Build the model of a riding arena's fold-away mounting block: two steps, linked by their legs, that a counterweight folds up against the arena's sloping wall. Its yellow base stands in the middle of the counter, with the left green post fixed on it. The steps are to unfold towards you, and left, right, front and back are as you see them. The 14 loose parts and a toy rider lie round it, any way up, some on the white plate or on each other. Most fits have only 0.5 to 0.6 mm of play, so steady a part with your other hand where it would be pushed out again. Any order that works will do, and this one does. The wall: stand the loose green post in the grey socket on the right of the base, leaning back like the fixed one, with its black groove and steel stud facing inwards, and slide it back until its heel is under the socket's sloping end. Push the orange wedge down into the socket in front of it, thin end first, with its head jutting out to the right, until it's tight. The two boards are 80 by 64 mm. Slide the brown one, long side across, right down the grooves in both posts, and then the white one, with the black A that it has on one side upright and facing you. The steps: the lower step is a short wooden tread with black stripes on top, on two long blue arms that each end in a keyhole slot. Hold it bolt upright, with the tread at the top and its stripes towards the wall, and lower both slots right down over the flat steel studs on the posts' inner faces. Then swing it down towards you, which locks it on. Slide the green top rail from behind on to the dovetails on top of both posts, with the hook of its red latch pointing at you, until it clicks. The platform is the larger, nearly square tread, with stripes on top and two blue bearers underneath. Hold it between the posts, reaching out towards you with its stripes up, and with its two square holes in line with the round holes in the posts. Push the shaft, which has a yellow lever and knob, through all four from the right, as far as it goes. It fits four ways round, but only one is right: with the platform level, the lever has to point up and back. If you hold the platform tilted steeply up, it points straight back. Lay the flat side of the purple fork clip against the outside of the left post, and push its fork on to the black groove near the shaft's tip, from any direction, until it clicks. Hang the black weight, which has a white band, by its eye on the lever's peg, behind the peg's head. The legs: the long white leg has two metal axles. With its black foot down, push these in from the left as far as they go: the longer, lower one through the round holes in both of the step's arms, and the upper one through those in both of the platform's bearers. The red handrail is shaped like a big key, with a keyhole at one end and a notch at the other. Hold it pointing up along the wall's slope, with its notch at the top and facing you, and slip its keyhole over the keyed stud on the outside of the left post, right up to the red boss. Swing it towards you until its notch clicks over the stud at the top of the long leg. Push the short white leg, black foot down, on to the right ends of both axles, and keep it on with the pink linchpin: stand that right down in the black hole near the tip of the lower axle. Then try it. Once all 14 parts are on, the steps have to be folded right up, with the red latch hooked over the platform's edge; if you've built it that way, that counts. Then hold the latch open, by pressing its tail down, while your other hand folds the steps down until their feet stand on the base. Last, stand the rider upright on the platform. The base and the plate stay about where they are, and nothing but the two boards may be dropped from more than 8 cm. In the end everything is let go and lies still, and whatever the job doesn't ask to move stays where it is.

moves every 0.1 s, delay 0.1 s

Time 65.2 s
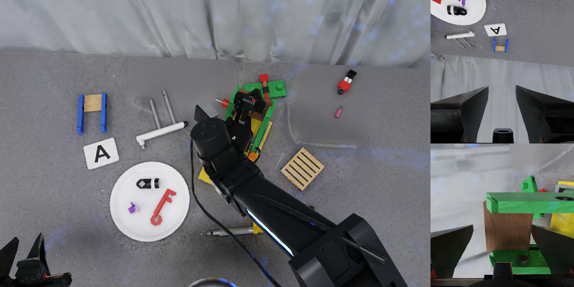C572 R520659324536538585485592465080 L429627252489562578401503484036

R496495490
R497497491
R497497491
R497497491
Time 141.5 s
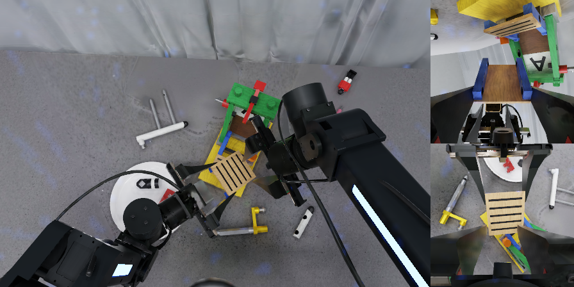C572 R517651286453588501448472581040 L508662286575522562439487578070

R509513509521467505500 L502498522489469496490
R510517508523464505500 L499496517491472496490
R511519505524462505500 L497495513493475496490
R511521500524462506500 L496495509496480496490
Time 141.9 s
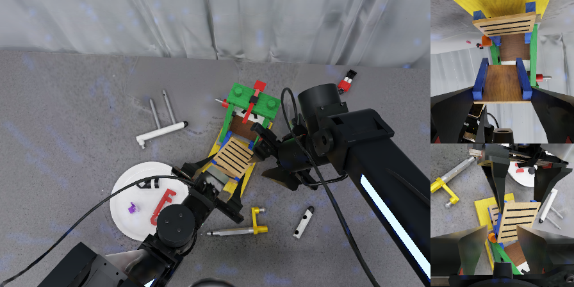C572 R521657288447585500424452544040 L509662292551527581416497554070

R512523497524462506500 L495495507498484497490
R512524493524462507500 L497496504499491498490
R513524489524462508500 L498496503500496498490
R512524484525462510500 L499497502
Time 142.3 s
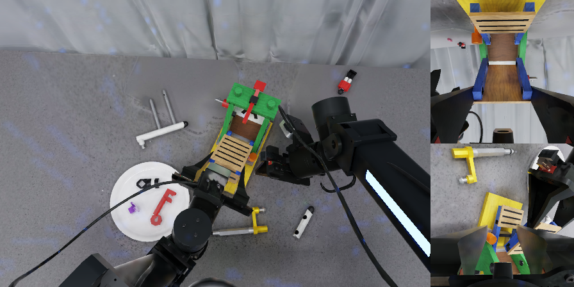C572 R526667284440580496420440493040 L508662293541528587409500542070

R511524482526463511500 L500496502
R510523479527464512500 L500496501
R510521477527465513500 L500496501
R508518475529467515500 L500497501
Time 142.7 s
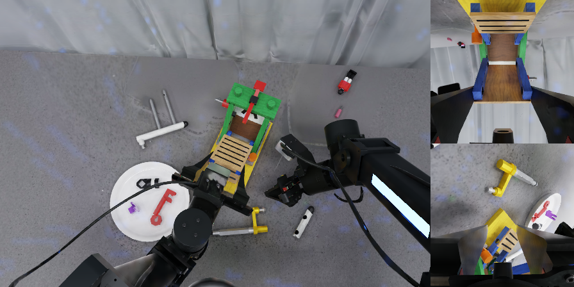C572 R531676276432573489443439444040 L508661294541528587409500542070

R507517474530468516500 L500497501
R505514476532470516500 L500498501
R504512477533472516500
R503508480532476515500
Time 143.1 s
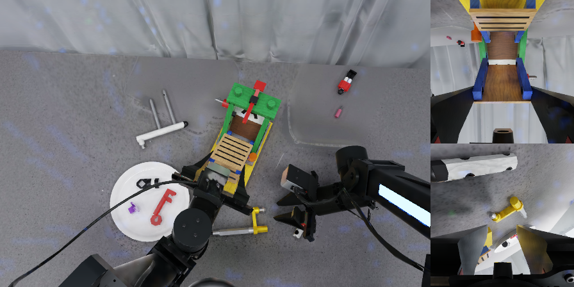C572 R535683265424564486481458411040 L508661294541527587409500542070

R502506483531480515500
R499504487526485512500
R496504490522488510500
R489505495513493507500
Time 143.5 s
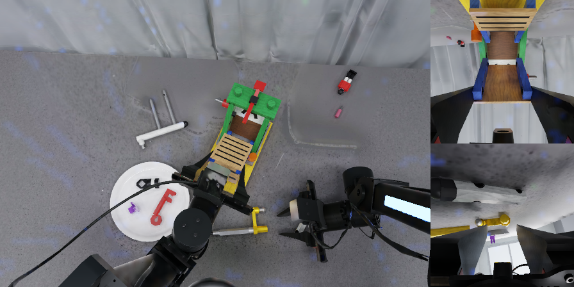C572 R536686259418556488506487401040 L508661294541527587409500542070

R484507497506497505500
R487503499502500503500
R494499500
R498497500
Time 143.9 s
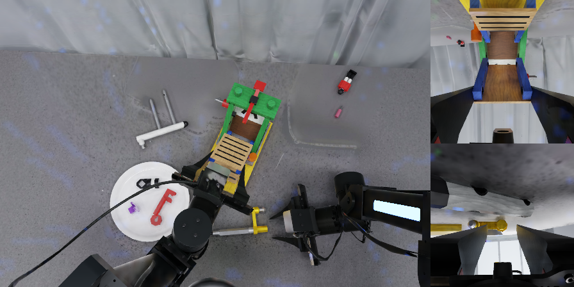C572 R533689258417555488510494401040 L508661294541527587409500542070

R498496499
R498496499
R498496499
R499498500
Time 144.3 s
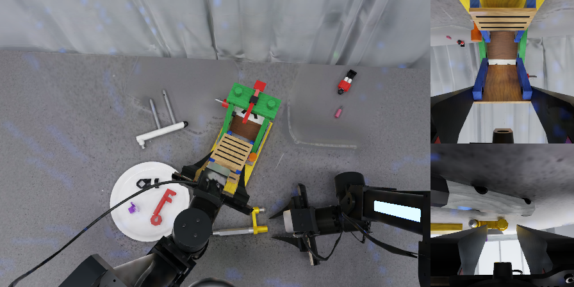C572 R532688258417554489509494401040 L508661294541527587409500542070

R499499500
hold
hold
hold
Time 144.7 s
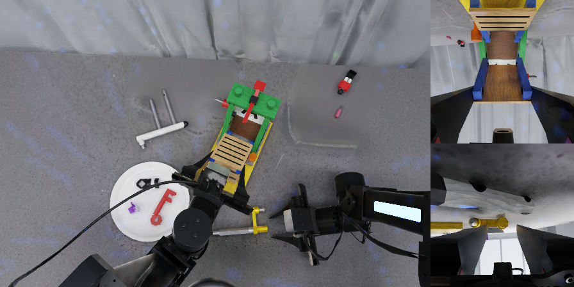C572 R532688258416554489509493401040 L508661294541527587409500542070

hold
R495503499
R491505499
R490506500
R492505501
R494504501
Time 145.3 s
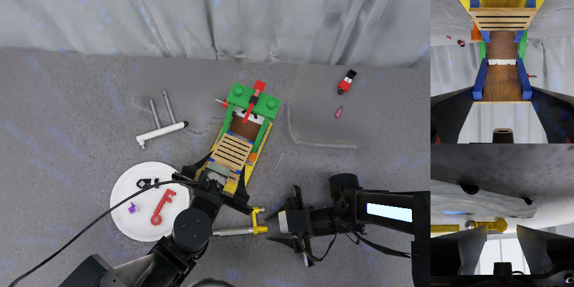C572 R529690258416553489509493401040 L508661294541527587409500542070

R494504501
R494504501
R493504500
R495503501
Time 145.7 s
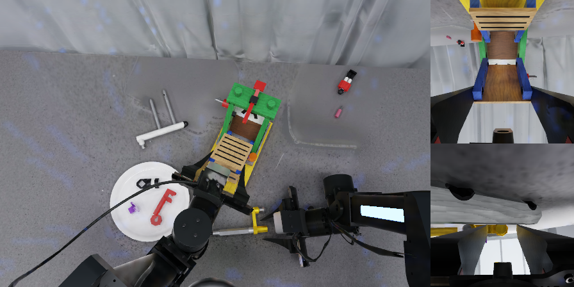C572 R527691257416554489509493401040 L508661294541527587409500542070

R497502501
R499501501
hold
hold
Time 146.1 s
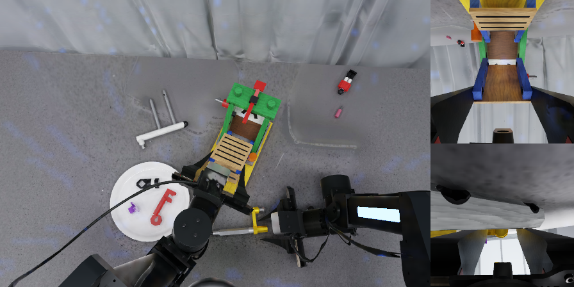C572 R526691257416554489508493401040 L508661294541527587409500542070

R499500501501499501460
R499500501501499501460
R500500500500500500474
R500500499500500500487
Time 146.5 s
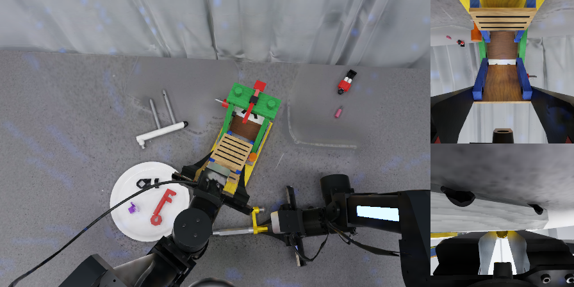C572 R526691257416553489509493401014 L508661294541527587409500542070

R500500500500500500487
R500500501501500500487
hold
hold
hold
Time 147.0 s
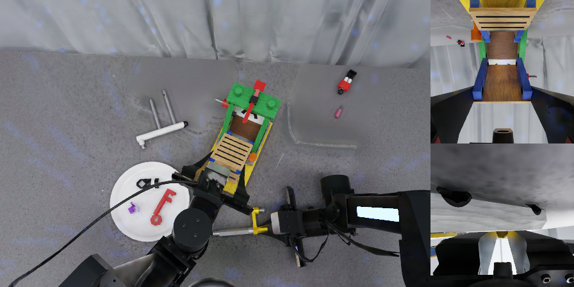C572 R526691257416553489509493401014 L508661294541527587409500542070

hold
R501487501 L504504508
R501475501 L508507517
R508468512504504500490 L505508512
R515469522508508499490 L501508503498500502490
R527472537514514499490 L501506499
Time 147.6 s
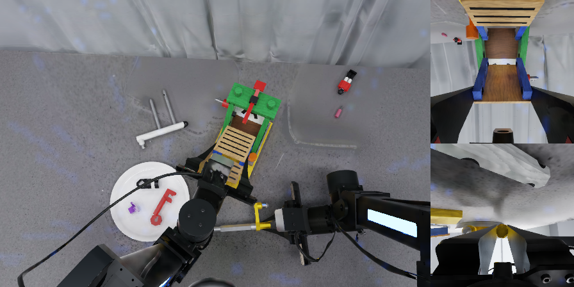C572 R528681262416554496505500400014 L509661298540526588409501541070

R534476546517517499490 L500505499
R542481550518519499490 L500504499
R544484550518519500490 L500505499
R543489544516518500490 L500504499
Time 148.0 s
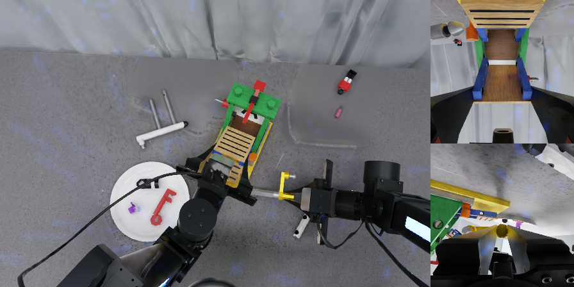C572 R543674280420553528482523404014 L509662298540526588409501541070

R542493539514516500490 L500503499
R536497531510513501490
R532500526508511501490
R515499519506506501490
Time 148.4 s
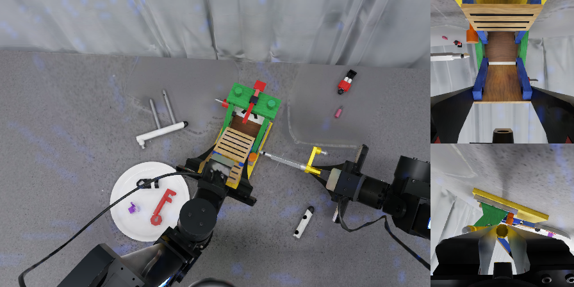C572 R556674292427548548466535413014 L509662298540527588409500541070

R503499515504503501490
R498498509
R499498505
R501498503
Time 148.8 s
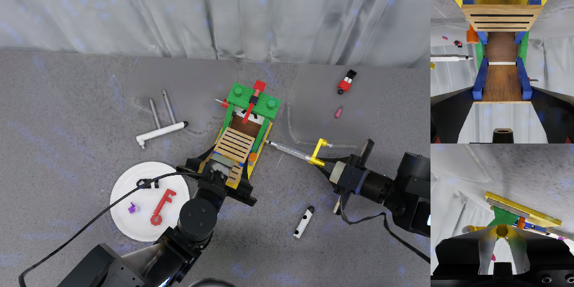C572 R557674295428546551463538415014 L509662298540527588409500541070

R501499503
R501499502
R501499502
hold
hold
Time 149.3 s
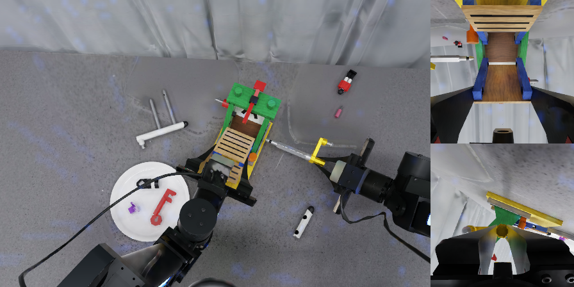C572 R557674296428546552463538415014 L509662298540527588409500541070

hold
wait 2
L500500501499502499490
L499499502499505498490
L498499502499506498490
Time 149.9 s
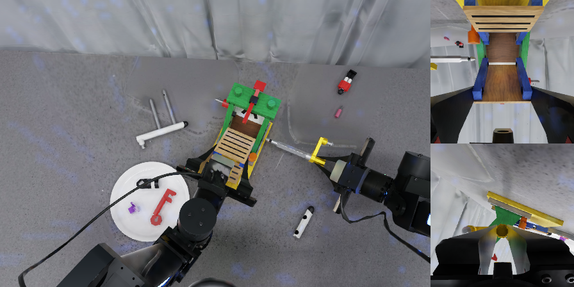C572 R557674296428546552463538415014 L509663298543528586410501544070

L498498502500507497490
L499496501500507497490
L500495502500507497490
L501497503500505498490
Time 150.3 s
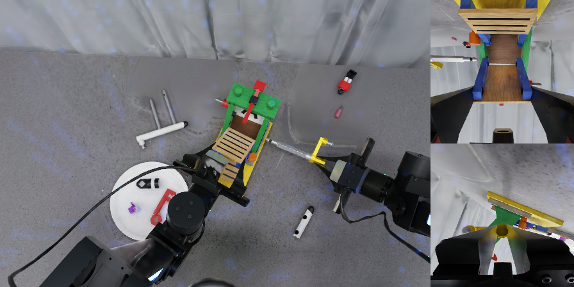C572 R557674296428546552463538415014 L508663299550528582414505551070

L503498505
L503499506
L502501505
L501501504
